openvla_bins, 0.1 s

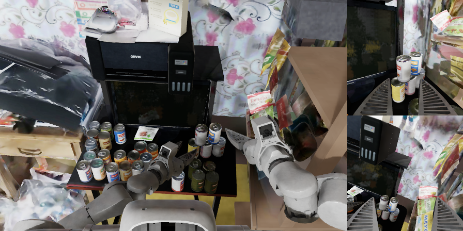R 224 30 864, -6 -37 93, 95 -31 -7, 119. L 56 131 1149, 50 -30 81, 85 37 -38, 60. Camera 1040, 2 -73 -68

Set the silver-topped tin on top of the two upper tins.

128 128 128 128 128 128 253 126 133 127 128 128 128 128
